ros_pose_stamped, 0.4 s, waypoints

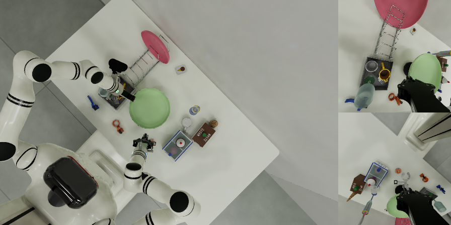R 275 -60 158, 28 20 -94, -58 81 0, 11. L 371 117 122, 9 -36 -93, 25 -89 37, 4. Camera 368 -105 1354, 6 4 -100, 68 -73 1
right_pose: {position: {x: 0.2750, y: -0.0604, z: 0.1580}, orientation: {x: -0.300, y: 0.938, z: 0.052, w: 0.167}}
right_gripper: {position: 0.0113}
left_pose: {position: {x: 0.3709, y: 0.1171, z: 0.1220}, orientation: {x: 0.973, y: 0.132, z: 0.019, w: 0.189}}
left_gripper: {position: 0.0041}

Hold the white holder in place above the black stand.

right_pose: {position: {x: 0.2767, y: -0.0600, z: 0.1594}, orientation: {x: -0.300, y: 0.937, z: 0.052, w: 0.171}}
right_gripper: {position: 0.0000}
left_pose: {position: {x: 0.3717, y: 0.1173, z: 0.1344}, orientation: {x: 0.973, y: 0.131, z: 0.022, w: 0.189}}
left_gripper: {position: 0.0000}
